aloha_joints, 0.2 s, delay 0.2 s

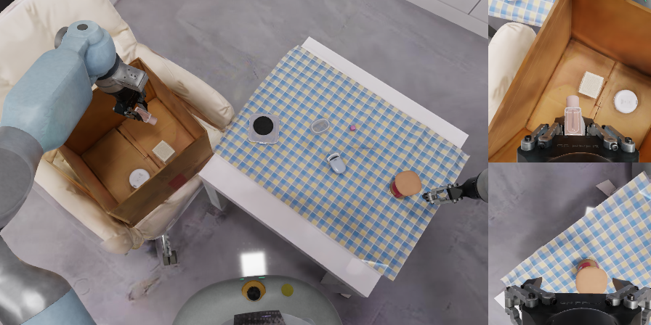R joints -71 -51 -4 114 -64 23 17, 324 -474 150, 17 2 -99, -18 98 -1, 103. L joints 127 65 -67 -59 -42 -13 65, 603 236 127, -4 -10 -99, -88 48 -2, 25. Camera 171 18 1075, 28 -3 -96, -10 -99 0
[2.209, 1.135, -1.172, -1.029, -0.735, -0.233, 1.138, 0.24, -1.243, -0.897, -0.071, 1.994, -1.119, 0.403, 0.293, 1.00]

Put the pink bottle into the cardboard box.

[2.316, 1.171, -1.138, -0.974, -0.670, -0.240, 1.042, 0.00, -1.243, -0.897, -0.071, 1.994, -1.119, 0.403, 0.293, 1.00]
